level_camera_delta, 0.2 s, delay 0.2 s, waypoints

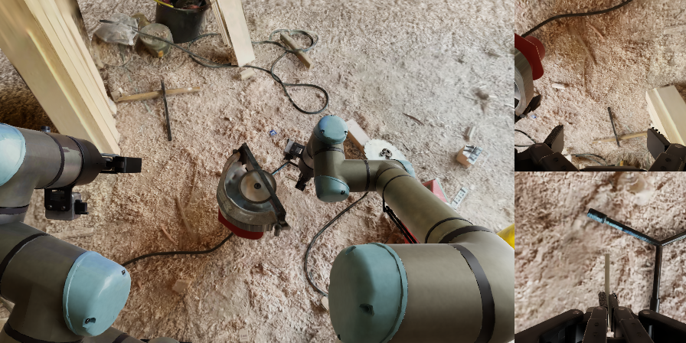R 146 933 457, -10 99 6, 44 -1 90, 5. L -281 557 313, 2 88 47, -100 -1 7, 88. Camera 976, 0 88 47, 100 0 0

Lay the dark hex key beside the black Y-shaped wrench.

R500526500500500500495
